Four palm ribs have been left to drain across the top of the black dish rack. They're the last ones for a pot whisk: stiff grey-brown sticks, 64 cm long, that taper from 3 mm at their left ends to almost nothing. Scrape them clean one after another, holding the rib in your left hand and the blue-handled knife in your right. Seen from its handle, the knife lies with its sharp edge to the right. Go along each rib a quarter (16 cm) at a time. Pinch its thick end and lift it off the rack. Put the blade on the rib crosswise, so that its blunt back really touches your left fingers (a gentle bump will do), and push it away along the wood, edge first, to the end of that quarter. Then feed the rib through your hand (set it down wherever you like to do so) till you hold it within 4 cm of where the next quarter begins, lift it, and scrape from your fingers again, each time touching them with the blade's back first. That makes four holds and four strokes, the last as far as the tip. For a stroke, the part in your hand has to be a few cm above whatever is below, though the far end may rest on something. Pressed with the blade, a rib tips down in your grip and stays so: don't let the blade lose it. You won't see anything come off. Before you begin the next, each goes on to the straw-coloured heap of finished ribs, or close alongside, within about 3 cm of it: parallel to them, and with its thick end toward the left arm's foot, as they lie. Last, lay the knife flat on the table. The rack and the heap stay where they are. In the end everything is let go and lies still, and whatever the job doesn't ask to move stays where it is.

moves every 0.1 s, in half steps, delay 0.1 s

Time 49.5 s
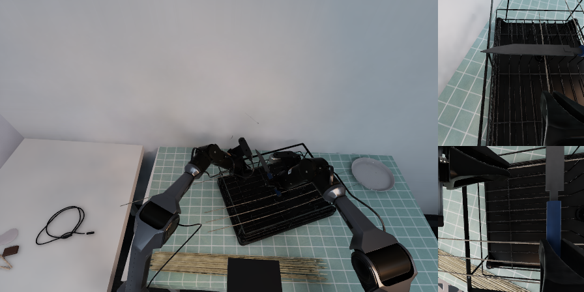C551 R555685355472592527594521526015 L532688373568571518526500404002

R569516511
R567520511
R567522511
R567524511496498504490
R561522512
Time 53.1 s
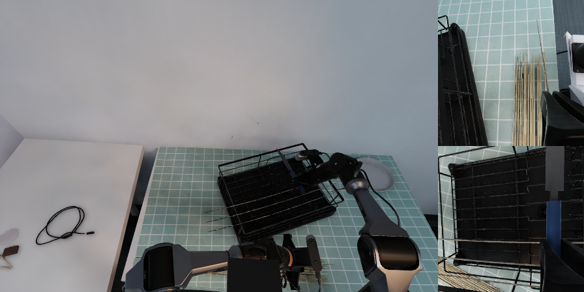C551 R578691361470592525594523526015 L567699292559580508497512401002

L510610501499498518500
L500588504499500516500
L494574504499500514500
L486562507499502514500
L483560511501502514500
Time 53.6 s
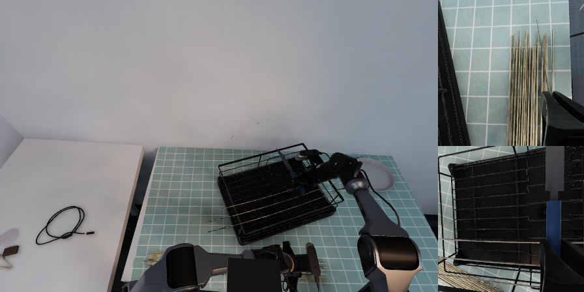C551 R578691361470592525594523526015 L568716291550586507497509400002

L477564514499502514500
L473568512499500516500
L477554510499500512500
L482540507499500510500
L486530505499500508500
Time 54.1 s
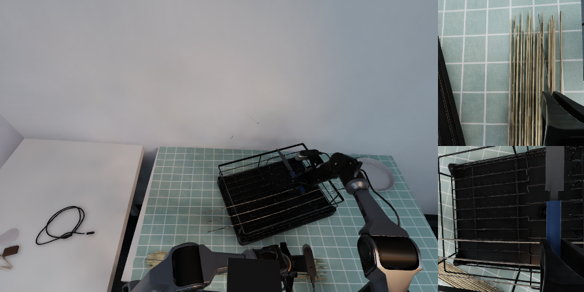C551 R578691361470592525594523526015 L566723292546589506496509400002

L488526505498500506500
L488526505500500506500
L488524503500500506500
L488522503500500506500
L490516503
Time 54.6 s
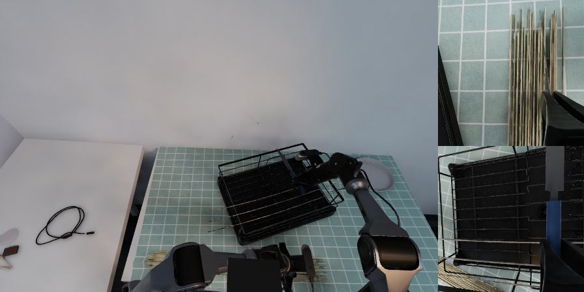C551 R578691361470592525594523526015 L566725292545589505496508400002

L494510502
L496506500
hold
hold
hold
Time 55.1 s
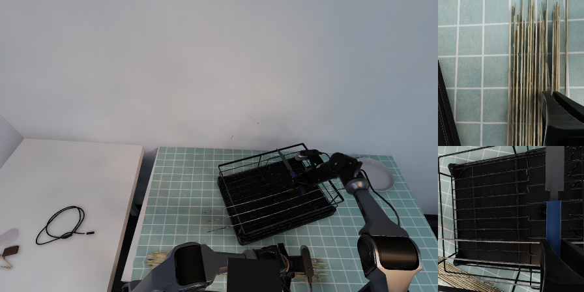C551 R578691361470592525594524526015 L565727292543590505495508400002

hold
hold
L500494500501498488500
L502490500504498478500
L504490502505498480500
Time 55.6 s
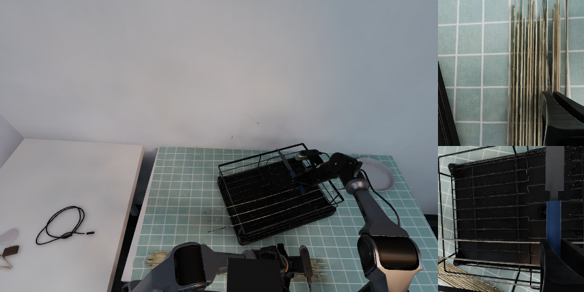C551 R578691361470592525594524526015 L564728292544589506495509400002

L508488503503498484500
L512482503501498488520
L512480503501498490520
L512480503501500492511
L510478503501500492500
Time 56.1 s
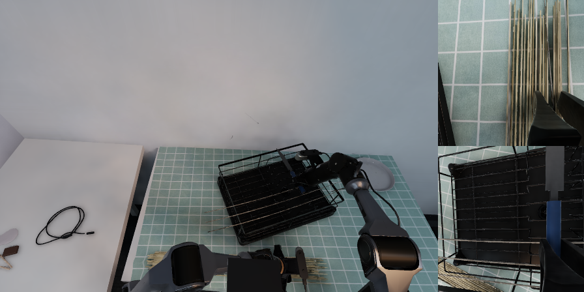C551 R578691361470592525594524526015 L563729292549587507496510401021

L510480503501500492500
L510482501502500494500
L506466500
L502450500
L482426505500498498500
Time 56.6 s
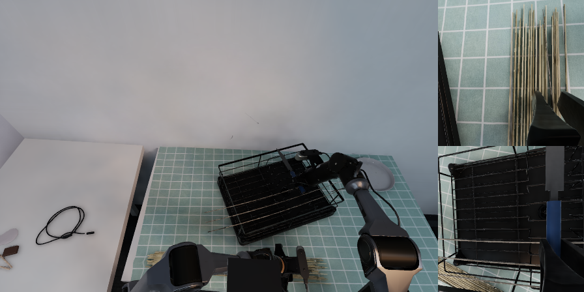C551 R578691361470592525594524526015 L564725293551585508497511401021

L465412510498496498500
R486478495 L435396519498494498500
R471456490 L411390522496494500500
R443452462498498500490 L392398526494492498500
R421454433498494498490 L382410526494492498500
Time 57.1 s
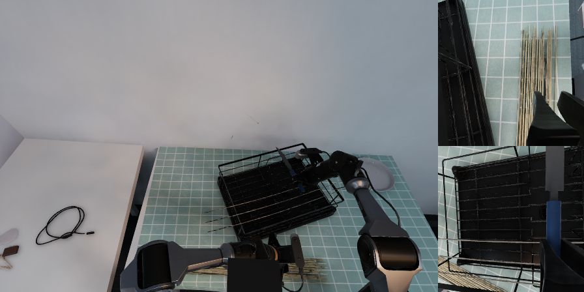C551 R576688361469592525594524526015 L555704296555583510501511401021

R403470404500490498490 L370438529492492497500
R398486385498488496490 L360460530492490497500
R395496377498486496490 L350484530492490495500
R396494381500488498490 L346496531492490495500
R398494383502488498490 L344502533492492495500
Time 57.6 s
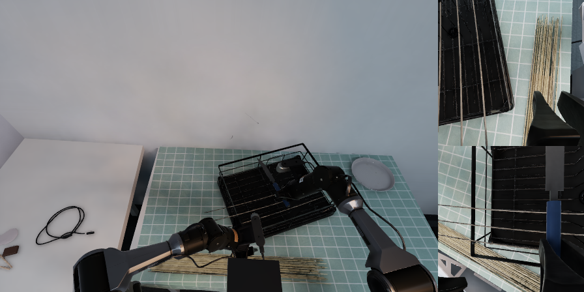C551 R555682340468592521591524534015 L527691305558581512510507401021

R398494385504490498490 L346504531491492493500
R398494387504490498490 L352502528491492491500
R400494389504490500490 L357502526491494491500
R420496409502492500490 L387500516491498491500
R437498428 L414500508491500493500
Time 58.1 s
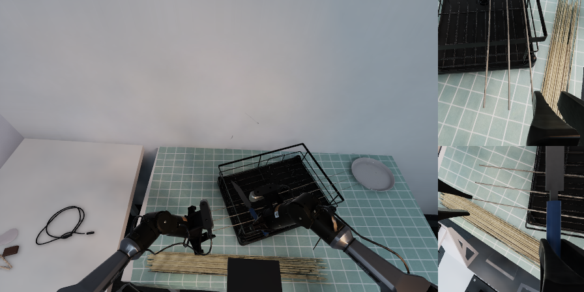C551 R533680316467593518587523543015 L494691315561578516521504402021

R465500460 L458500495494504494500
R487500485 L485500489494504494500
L501500488494504496500
L505500488494504496500
L505500490494504496500
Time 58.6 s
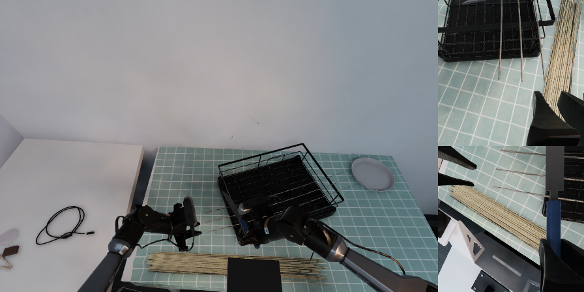C551 R527680309467593517587523544015 L485691316562577516522503402021

L505500490494504496500
L505500492
L504500496
hold
hold
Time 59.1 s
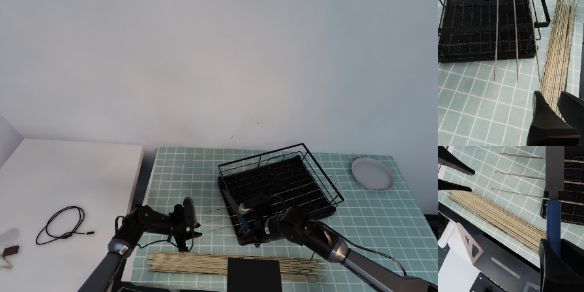C551 R527680309467593519587522544015 L486690315564576513521500402021

hold
hold
hold
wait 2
R487500521 L486494497500498502500
R475500544500502500490 L474488494500496504500
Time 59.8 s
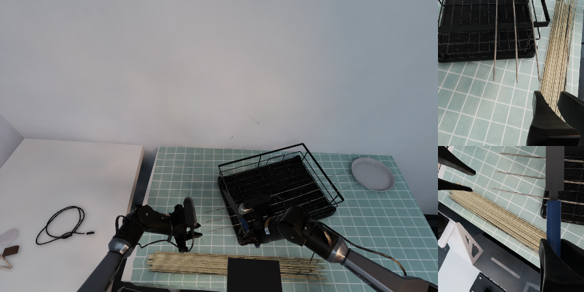C551 R527680309467593519587522544015 L485691315564576513521499402021

R459500571500506500490 L465482490500496506500
R452502590500508498490 L461480489503498508500
R456504587500508498490 L471486490503498508500
R463506577498506498490 L483492493
R481508547 L492496497
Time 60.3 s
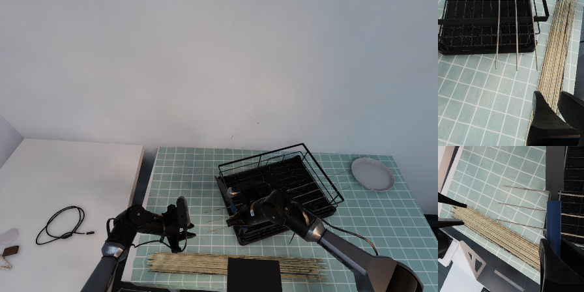C551 R518679323467592521589522541015 L480688314562578513522499403021

R494506524 L494496498
R501506508 L494498500
R502506504 L494498500
R504506504 L496498500
R504506504
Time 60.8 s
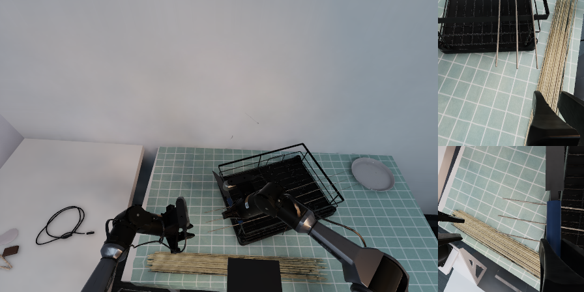C551 R516680327468592522589522539015 L480688313561578514523500403021

R502504504
hold
hold
hold
hold
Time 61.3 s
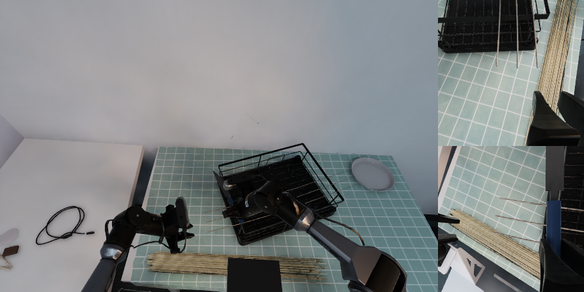C551 R517680328469593521589521540015 L479688313560578514523500403021

R517500515500506500490 L486500497498488502500
R536500534500510500490 L470500494498476502500
R549500545500514500490 L459502491496466504500
R553500546500514500490 L457506485494464504500
R534502528500510500490 L471508488494476504500
R515502511 L485508491496488502500
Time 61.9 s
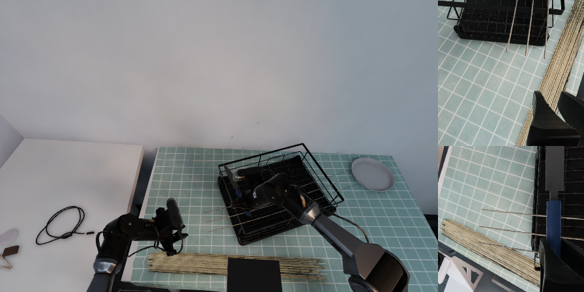C551 R524680335471593523592521533015 L473686313555580525539501408021

L496508494
L498508496
L500508496
L500508496
L500508496
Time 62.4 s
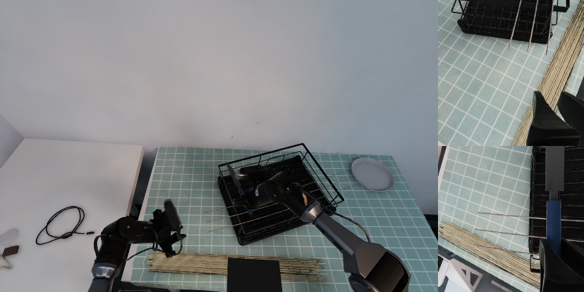C551 R525680336471593524593521532015 L472687312554580526542501409021

L500504498
hold
hold
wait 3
L526510506500508496500
L553518514501514492500
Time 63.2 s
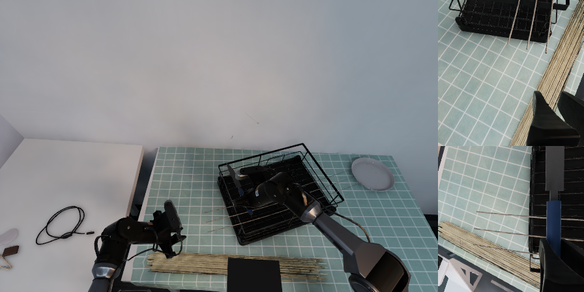C551 R525680336471593523593521531015 L473688312554580525542500409021

L584528522503522488500
L602534531505524486500
L602536531505522486500
L594534530505520488500
L572538525503512492500
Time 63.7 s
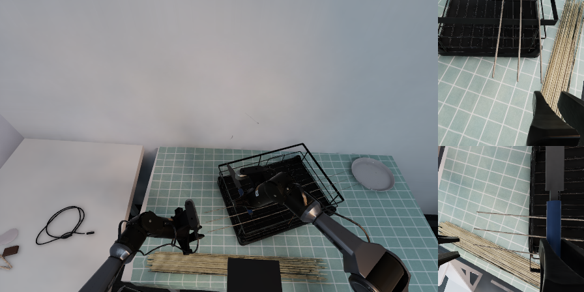C551 R525680336471593523593521531015 L489694315562576517527499404021

L556538520504506494500
L533528514
L517520507
L508510503500498500495
L506506502498500500495
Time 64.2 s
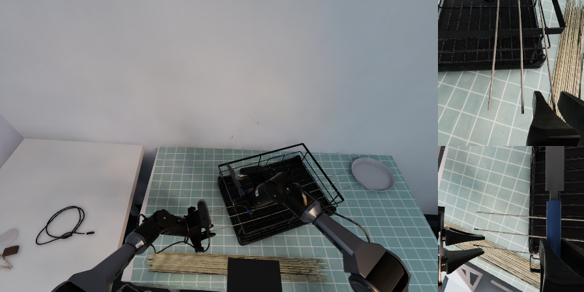C551 R525680336471593524593521531015 L496699318565574516524501403021

L506504502498500500494
L504504502498500500494
L504504504498498500494
L504502502498500498495
L504500502500500498495
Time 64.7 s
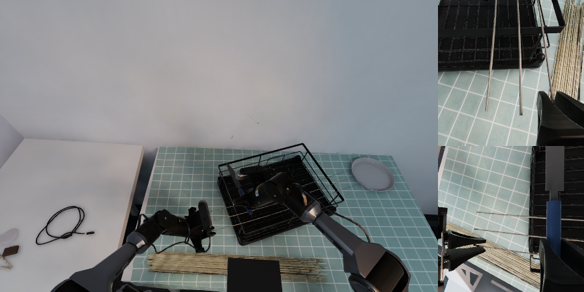C551 R525680336471593524593521531015 L497700318565574515523500403011

L502498502500500498495
hold
hold
hold
hold
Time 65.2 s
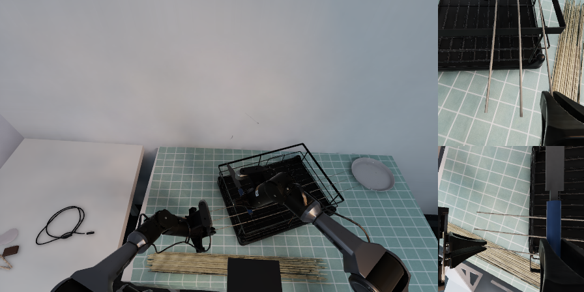C551 R525680336471593524593521531015 L497700318565574515524499403003

L500476504502500496507
L500454504504500494500
L504448532503498492500
L506452554502496494500
L508470590500494496500
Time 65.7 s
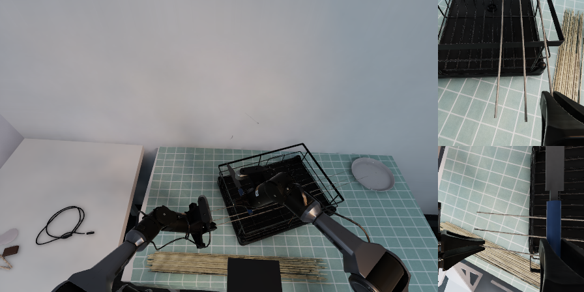C551 R525680336471593524593521531015 L498694321568571518524501403003

L510484614498492498500
L514490621498490500500
L516490621500490498500
L525486599500494494500
L532484580501498492500
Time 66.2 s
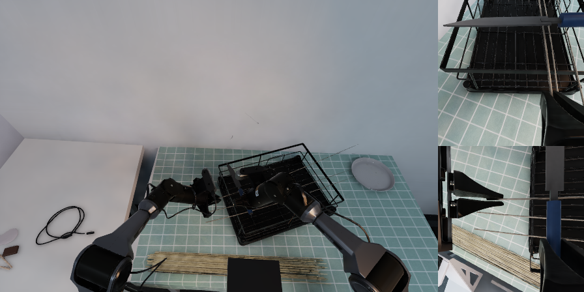C551 R525680336471593524593521531015 L502691346568569523531501405003

L540480561501500490500
L544478551501500488500
L530484530499500490500
L519490509498502494500
L510494495
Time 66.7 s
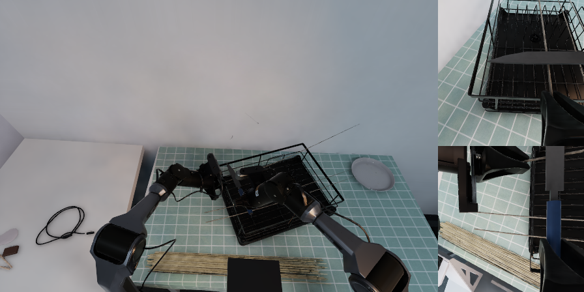C551 R525680336471593524593521531015 L508688359572565526533501406003

L507494491
L507496491
L507496491
L506496494
L502498496
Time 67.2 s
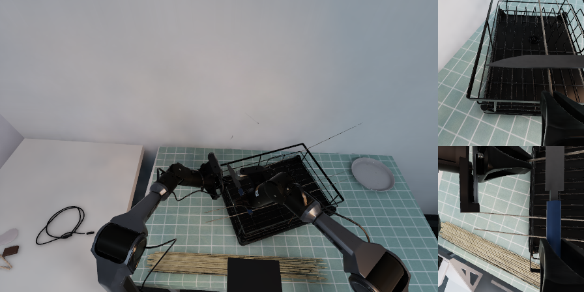C551 R525680336471593524593521531015 L508688358572565525532500405003

hold
hold
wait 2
R494512494
R487526491498498500490
R483528489
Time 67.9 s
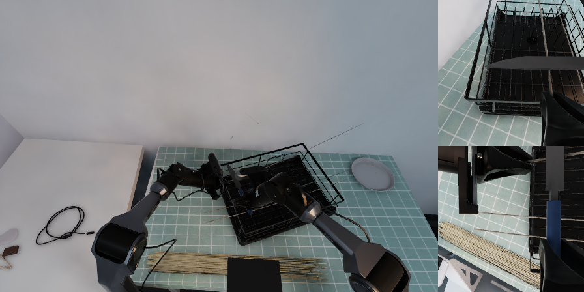C551 R525681336471593523593521531015 L509688358573565524532500405003

R477522490
R471516490
R465516490
R476516494
R486512501
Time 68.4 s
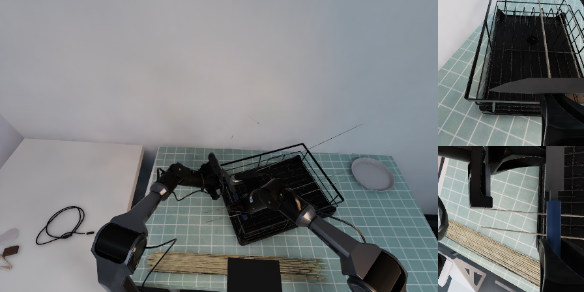C551 R520684333470592523592523531015 L509688358572565524532500405003

R505510514
R520508527
R535506538
R547506545
R555506544
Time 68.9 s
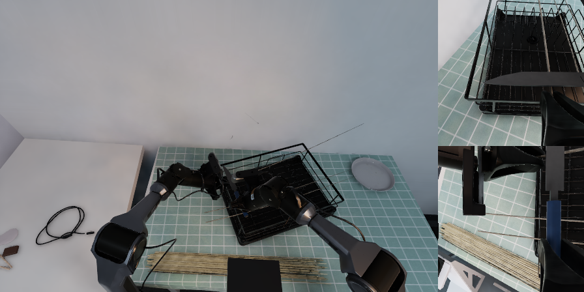C551 R523684336470592524592522531015 L509688358572565524532500405003

R561508542
R565508536494498496490
R570508529492496495490
R572512523490496495490
R574514521490496495490
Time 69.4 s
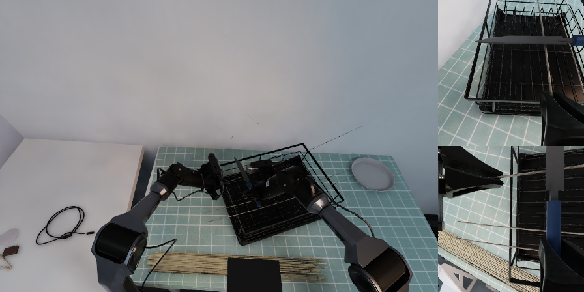C551 R535683344469592524592523532015 L509688358572565524532500405003

R574518521492498495490
R574522521492498497490
R565526518492498497490
R559528514492498497490
R538526505492496497490
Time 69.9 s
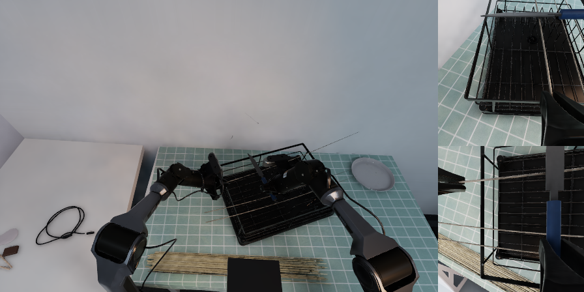C551 R549684350470593523592523531015 L509688358572565524532500405003

R522524498492498497490
R510522493492498497490
R505520492492498499490
R506518494492498499490
R506518494492498499490
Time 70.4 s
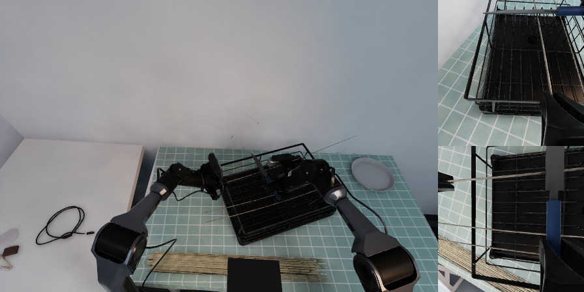C551 R552685351470593522592522532015 L509688358572565524532500405003

R506516496494498498490
R504512496
R502508496
R502504498
hold
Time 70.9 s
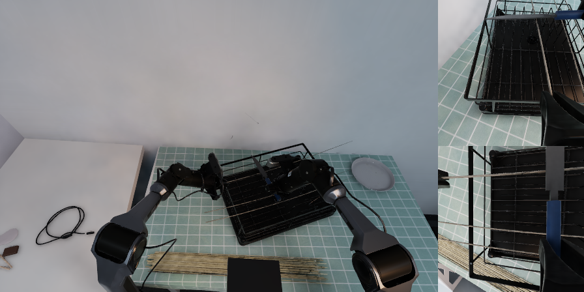C551 R552686351470593520592523532015 L509688358572565524532500405003

hold
hold
hold
R497482490500502500490 L479508487502502498500
R496466478502504500490 L456518475502506496500
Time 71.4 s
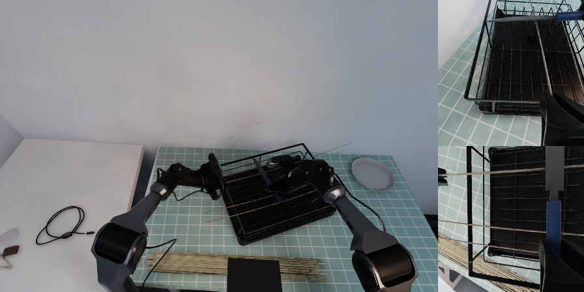C551 R553687350470594519592523532015 L509688358573565524531500405003

R476456444504508502490 L433528463502510494500
R458446417510512501490 L419534458502510494500
R450450411512510501490 L423538457502512494500
R453456425512512501490 L433540459502512494500
R471466462512508503490 L458544471500508494500
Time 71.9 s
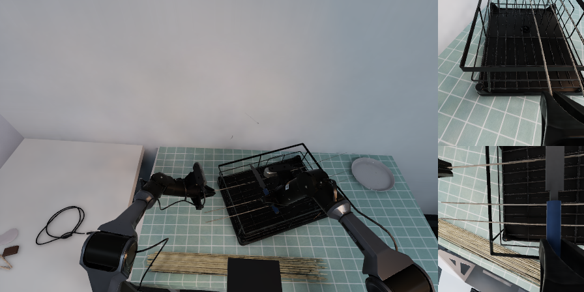C551 R547681335472594519593523527015 L495693351576562521526500403003

R487476489512506503490 L479550481
R494482502510502501490 L493536490
R497482508510502501490 L496526496
R499482508510502501490 L496518500496498500514
R497482508510502503490 L494516500496498500514
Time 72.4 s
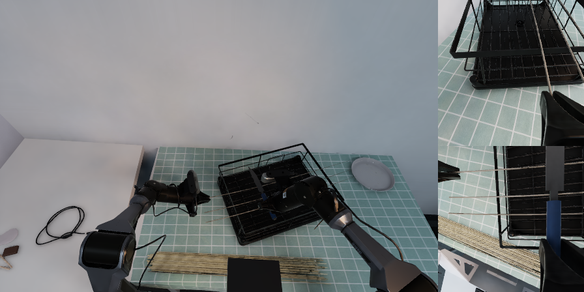C551 R544680331472594521594522525015 L492698347578560519522502403005

R497484508508500503490 L494516500496498500508
R496488504506500502490 L494516498
R498494502 L496512498
R498496502 L498508500
L514484505
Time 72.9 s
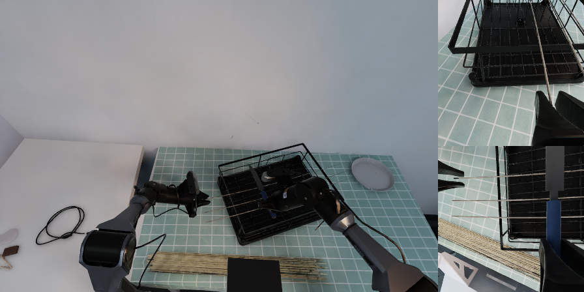C551 R544678332472593524594522525015 L491700347578560519523501403016

L531462508
L564456520496498506506
L592460524497500514506
L618474530496500522512
L633490535494498528509
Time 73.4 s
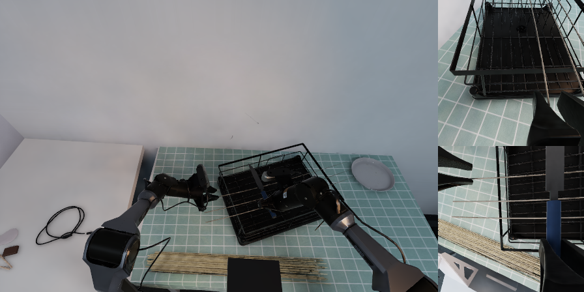C551 R544678332472593524594522525015 L502694351575563518524499403023

L614506530494496526509
L590512526498496522505
L553526518501496512500
L535536514502498506500
L519524509504500502495
